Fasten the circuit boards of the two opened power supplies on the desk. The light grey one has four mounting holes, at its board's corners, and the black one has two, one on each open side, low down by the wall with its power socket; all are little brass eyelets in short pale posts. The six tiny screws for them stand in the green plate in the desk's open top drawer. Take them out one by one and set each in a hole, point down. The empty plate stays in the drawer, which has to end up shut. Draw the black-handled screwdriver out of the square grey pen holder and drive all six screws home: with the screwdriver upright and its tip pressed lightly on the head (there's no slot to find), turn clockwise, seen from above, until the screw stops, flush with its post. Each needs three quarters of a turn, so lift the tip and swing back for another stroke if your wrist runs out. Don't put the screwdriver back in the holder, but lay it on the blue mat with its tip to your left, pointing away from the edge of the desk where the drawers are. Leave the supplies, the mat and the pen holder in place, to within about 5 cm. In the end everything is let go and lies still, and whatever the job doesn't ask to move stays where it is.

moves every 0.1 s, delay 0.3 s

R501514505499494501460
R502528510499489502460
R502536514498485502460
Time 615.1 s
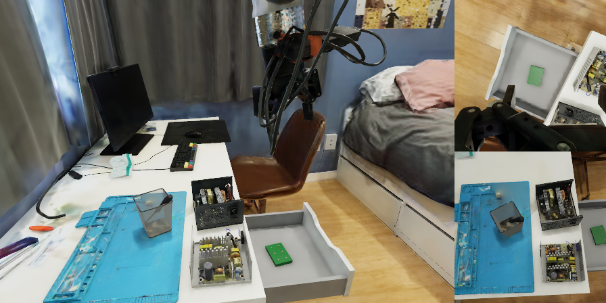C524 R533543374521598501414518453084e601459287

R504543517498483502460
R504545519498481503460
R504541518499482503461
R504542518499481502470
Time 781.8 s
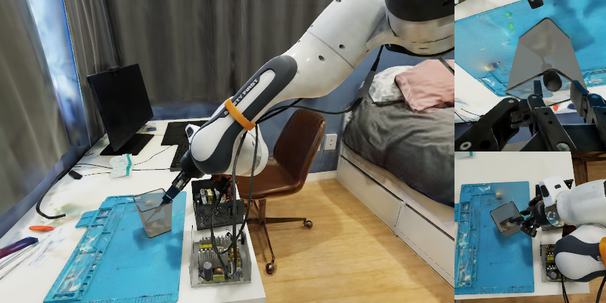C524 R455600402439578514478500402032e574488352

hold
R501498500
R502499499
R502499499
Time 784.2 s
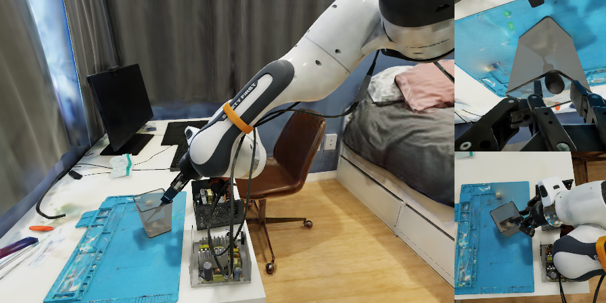C524 R453601403438577514477499403031e573490353

R494490507498492492481
R491486514497485489481
R489486520498479489481
R488488524500475491490
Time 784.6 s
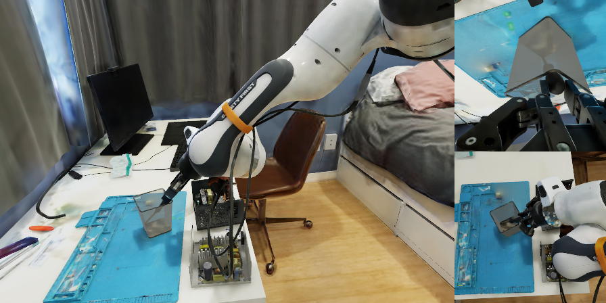C524 R453601402440579514478500402019e573489352

R488494524501473494490
R486500525500472497490
R484504523499472500490
R483506522498473502490
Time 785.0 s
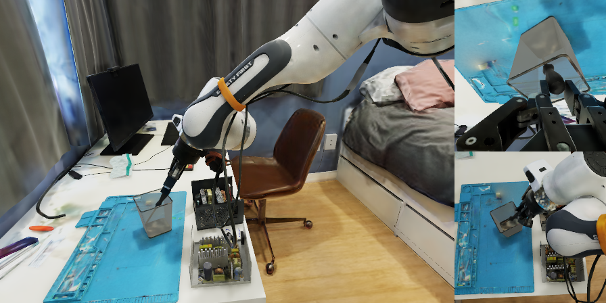C524 R452596406449586502496500400019e573488352

R484505518498480503490
R485505517498483505490
R486504515498484505490
R487503514498483506490
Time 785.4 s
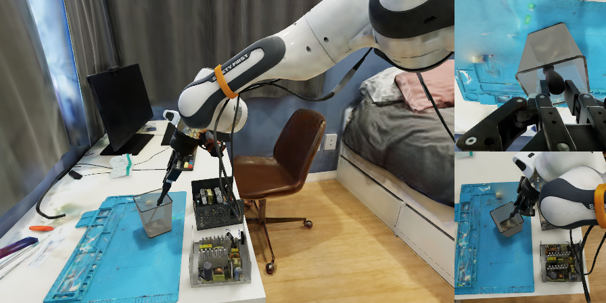C524 R451596410456589491520500402019e572494356

R489503514497484507490
R491504515497485508490
R492503513497489507490
R493502511497493506490
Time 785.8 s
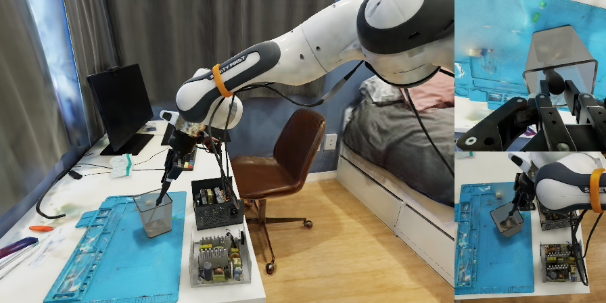C524 R450597413458589484534500406019e571500360

R493502508498495505490
R494501506498496505490
R495501505498496505490
R495501505498496505490
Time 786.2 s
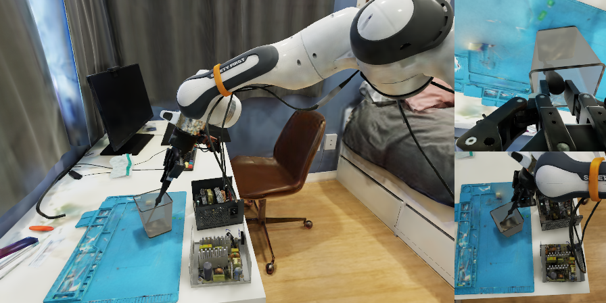C524 R449598415457588480541499409019e570505362

R496501505498497504490
R497501504499498503490
R498500502
R498499499
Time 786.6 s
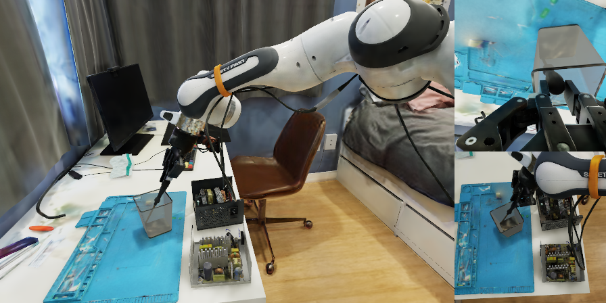C524 R448598416456587478543499410019e570507363

R499499498
R499499497
R500499498
hold
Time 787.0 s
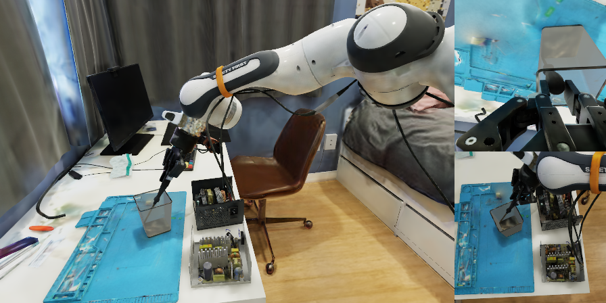C524 R448598417454586477544499410019e571509364

hold
hold
R501500499500501499514
R501500499500501499508
R501500499500501499508
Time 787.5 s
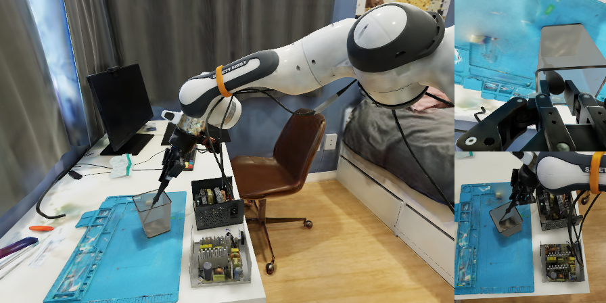C524 R447598417454585477544499410019e571509364

hold
hold
hold
R502500500
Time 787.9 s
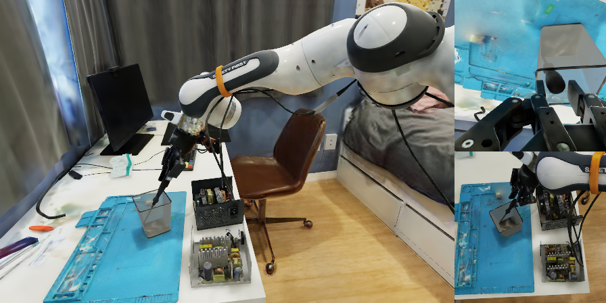C524 R447598417454585476544499410027e571509364

R502501500
R502501500
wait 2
R501503501500500502500
R502505502499500503500
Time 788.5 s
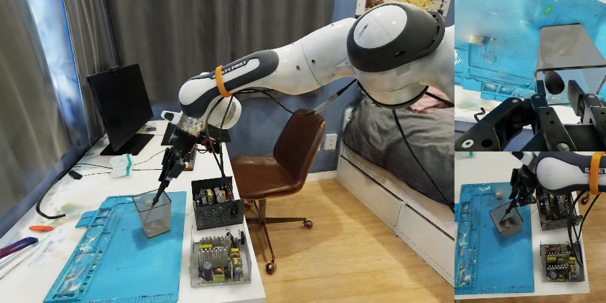C524 R447598416454586477544499410027e571509364

R503508502499500505500
R502506503499500505500
R499506502499500505500
R495505500499499505500
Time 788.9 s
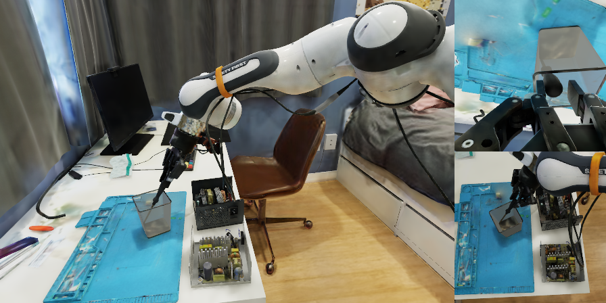C524 R448599416455586477544499410027e571508364

R492505499499499506500
R491505499499499506500
R492504500499499505500
R492503501499499505500
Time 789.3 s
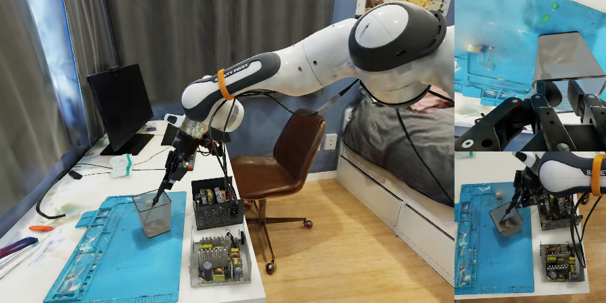C524 R450601417454586477543498410027e572508365

R492502501499499505500
R492502502499499505500
R492502502499499505500
R493502502499499505500
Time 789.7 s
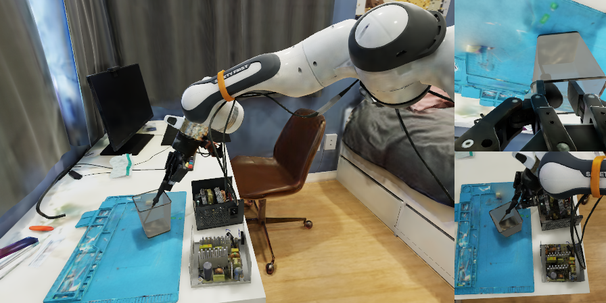C524 R449601416454586477543498410027e572509365

R494500502499499504500
R496499502500499503500
R498498502
R499498502
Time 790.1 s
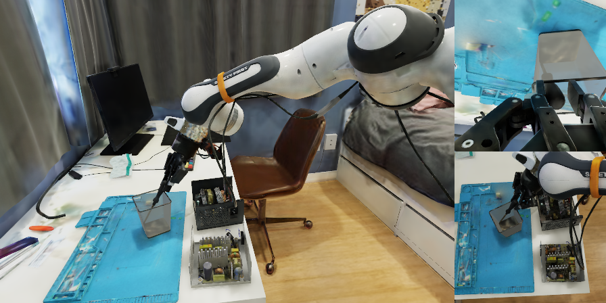C524 R448602416452585476543499410027e572510365

hold
hold
hold
hold
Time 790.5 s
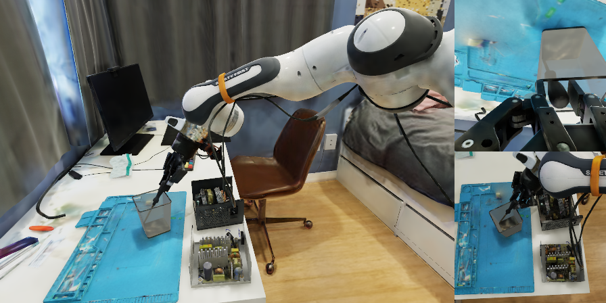C524 R447602417450583476544500410027e572511366

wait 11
R501500499500500499474
R501500499500500499474
R501500499500500499476
R501500499500500499480
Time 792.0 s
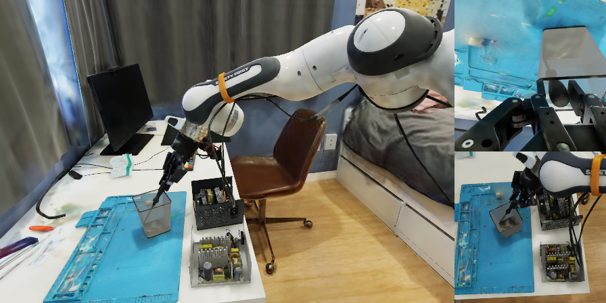C524 R447602417450583476544500410027e572511366

R501500499500500499480
R501500499500500499480
hold
hold
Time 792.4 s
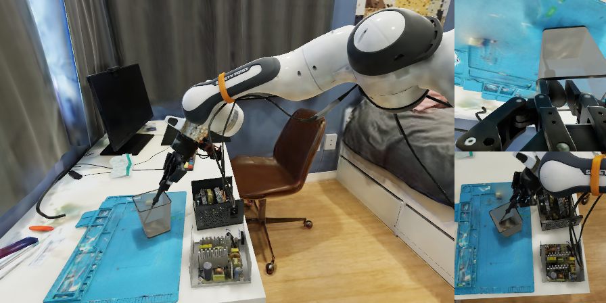C524 R447602417450583476544500410021e572511366

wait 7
R507493500
R513485499
R516473498
R519462497501501498490
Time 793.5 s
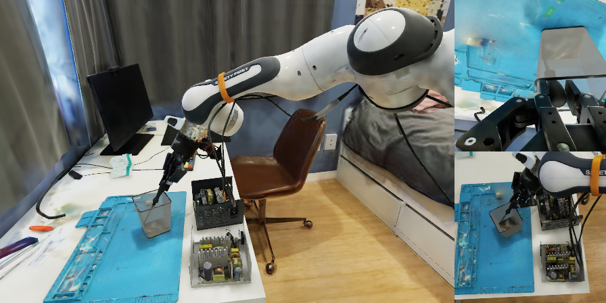C524 R447602416451584476544500410020e572510366

R516450493502501496490
R511442489502500495490
R507436487503500494490
R505434487504500493490
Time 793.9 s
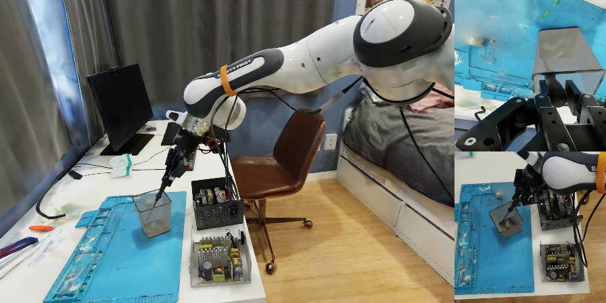C524 R450596417453585477544500410020e573506364

R505434488505501491490
R505434489505501490490
R515448490507495491490
R525464491508489492490
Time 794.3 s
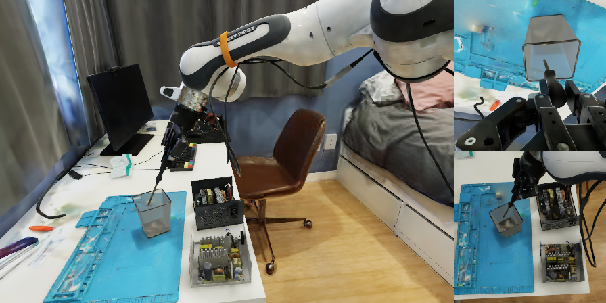C524 R452578413459589479544499410020e574496358

R537484491509483492490
R544498490509479493490
R535504493507483495490
R538508492507482496490
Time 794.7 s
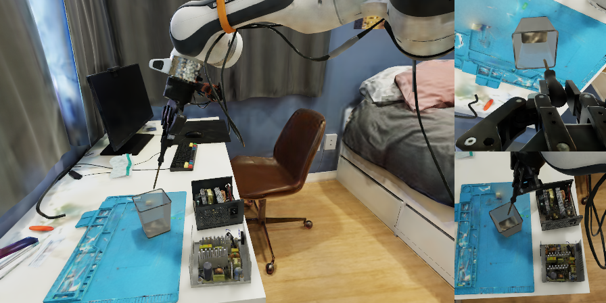C524 R456563409469593483547500412020e574488352

R541510490507479495490
R533508491506483497490
R535509490506482496490
R538511490507480496490
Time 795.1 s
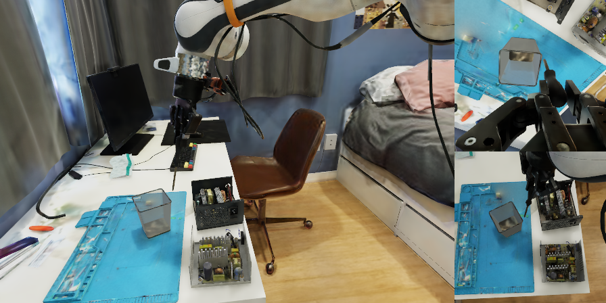C524 R466562407479597486560501420020e577483348

R531509491506482497490
R532510491506482497490
R530510491507482498490
R529511492507482498490
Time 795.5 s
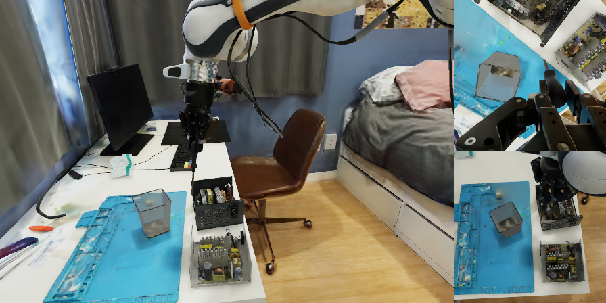C524 R478566405489599489573501432020e581478344

R519508494505487500490
R516507494505488501490
R513506495504488502490
R512506496504489502490
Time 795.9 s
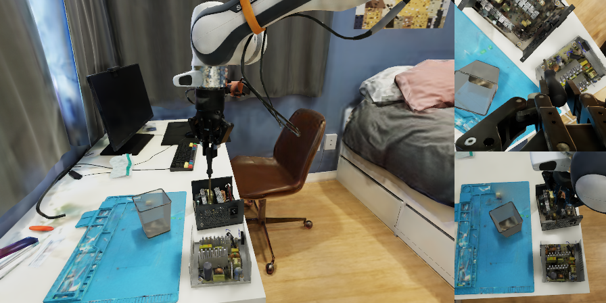C524 R487569403497600493582498443020e583474340

R511505497504490502490
R508504498504490502490
R506504498504491502490
R505504497503491502490
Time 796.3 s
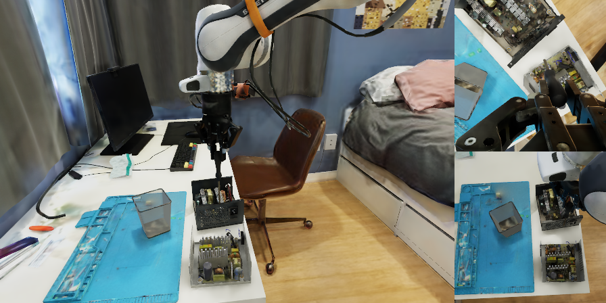C524 R492571402500600495586498448020e585472337

R505504497503491502490
R504504498503492503490
R501502499502478503490
R498501500501463504490
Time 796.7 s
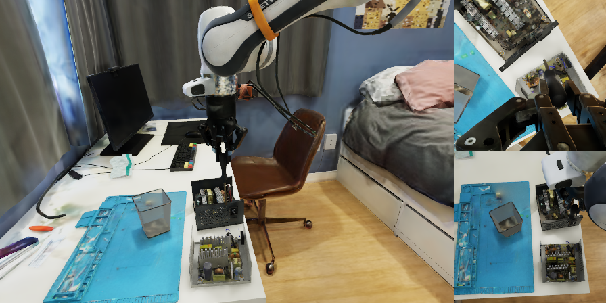C524 R496573401502600497588497453020e586470334

R496501500501452504490
R495501500500448504490
R494501500500461504490
R493502500500476504490
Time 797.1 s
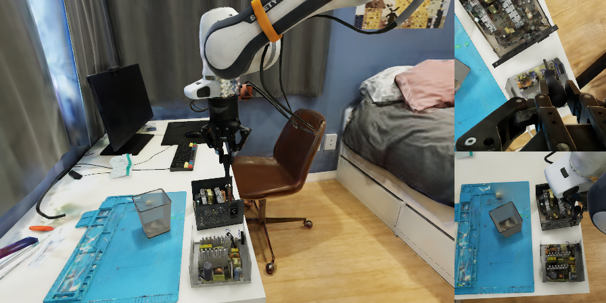C524 R498573400503600499596496473020e586469333

R493502500499487505490
R493502500499491505490
R493502500499493505490
R492502500499495505490
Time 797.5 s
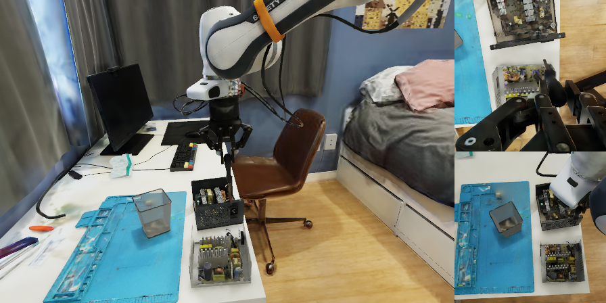C524 R498573400504600500600496505020e587469333

R492502500499496504490
R494502499499498503490
R495502499
R497501499
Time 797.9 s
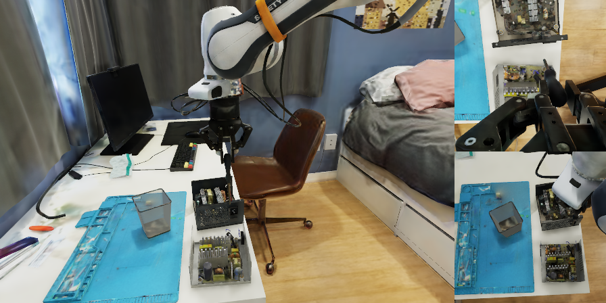C524 R498573401502600500599498510020e588469333

hold
hold
hold
hold
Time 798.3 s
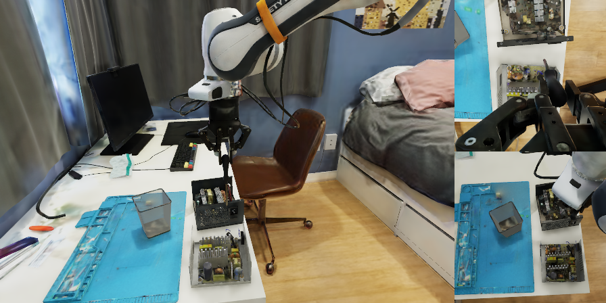C524 R496573401500600500599500512020e588469334

hold
Re490496488
Re481494478
R501498501
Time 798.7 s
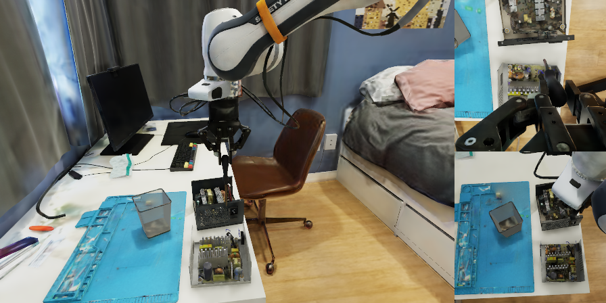C524 R496573400500600499599500512020e588469334

R500494500
R500492499
R502496500
R504501501
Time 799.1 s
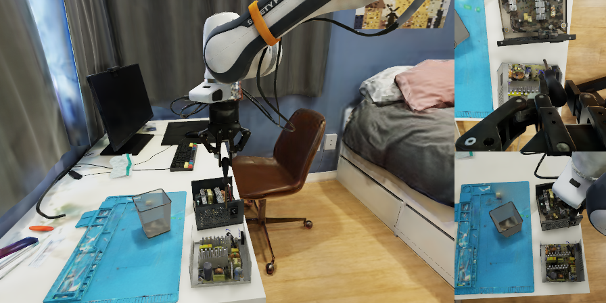C524 R496575401499600498599501512020e585469331

R504504500
R503505499
R501504498
R499502498
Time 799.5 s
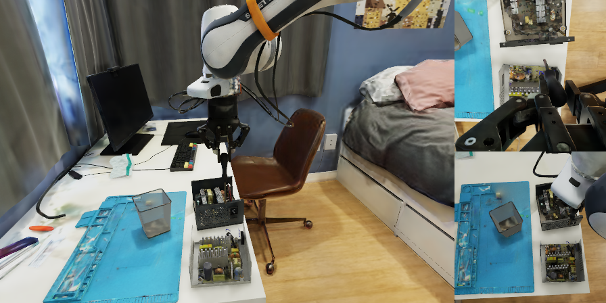C524 R496572401500600500599500512020e584468328

R498501498
hold
hold
hold
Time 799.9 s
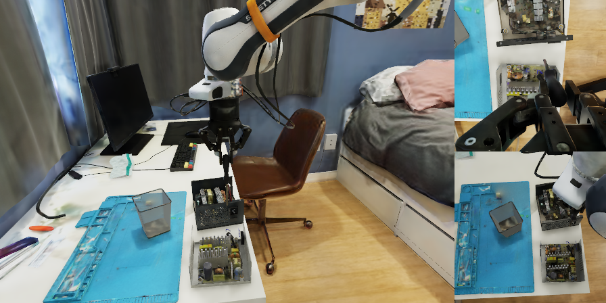C524 R497573401500600500599500512020e584468328

hold
R487501492500496500490
R475501483500492500490
R474501483500492500490
R468501481500490500490
R465502482501488500490
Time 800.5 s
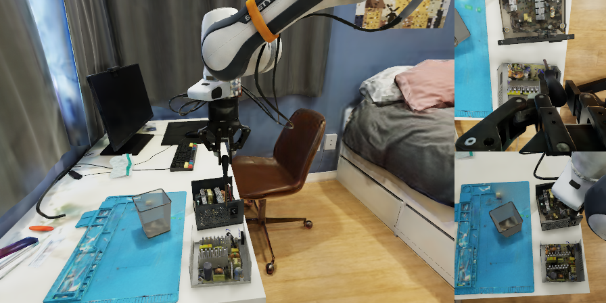C524 R495573399500600499599500514020e583468328

R471502489501490500490
R470506489501490500490
R469510489500490499490
R476519494500494499490
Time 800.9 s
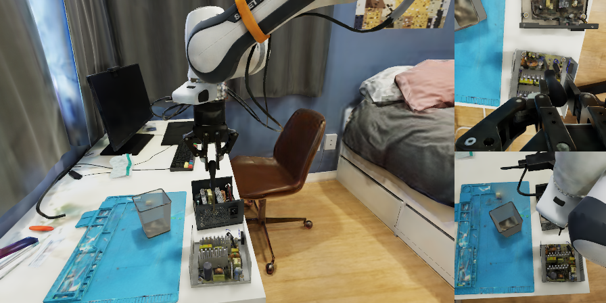C524 R488573392499600499598501522020e581468328

R482527499500499500490
R489531505501503500490
R493531508501505500490
R495527508502506500490
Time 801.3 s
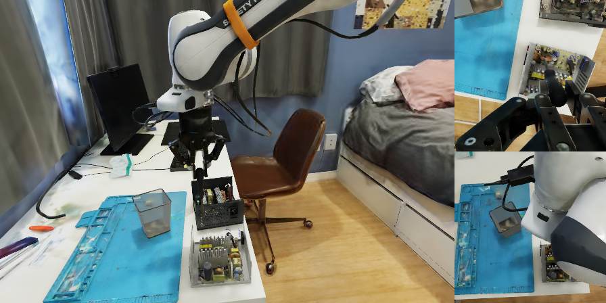C524 R480576386500600499595501531020e578470330

R496523506502506500490
R496518505502505499490
R497512504502504499490
R497510504503504499490
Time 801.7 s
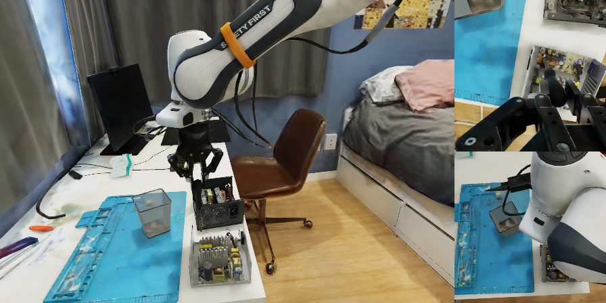C524 R479585386499600498596501529020e576473334

R497509505503506500490
R497511505503507500490
R497510504503506500490
R498510504502506499490
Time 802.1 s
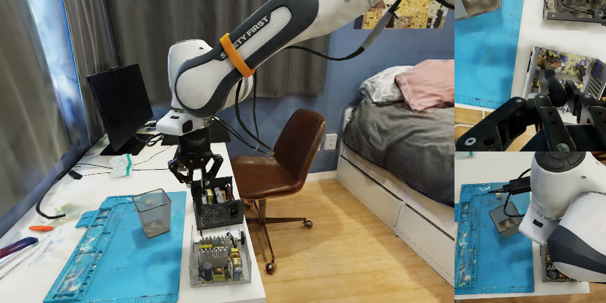C524 R479588386500600497596501526020e575474336

R498510504502507499490
R497508504502506499490
R497506505503504500490
R497504505503503500490
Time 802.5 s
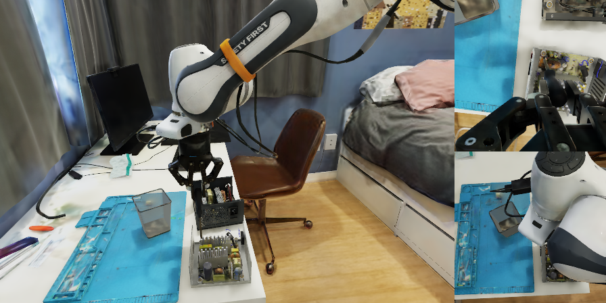C524 R479590386500600497598501522020e575475336

R497503505503503500490
R498503504503502499490
R498503504503502499490
R497503503
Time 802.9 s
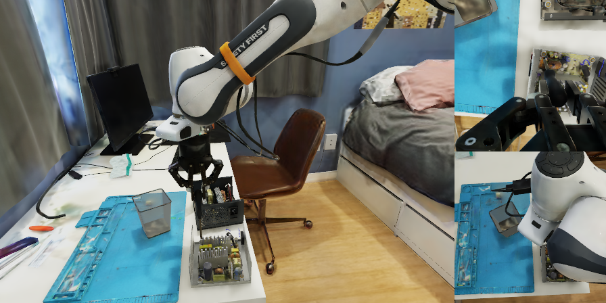C524 R479591386499600497598501519020e574475337

R498502502
R498501502
R499500502
R499499502
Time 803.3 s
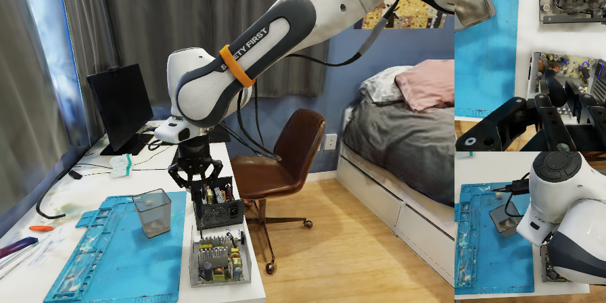C524 R478592387500600500598500518020e574475337

R499499501
R499499501
hold
hold
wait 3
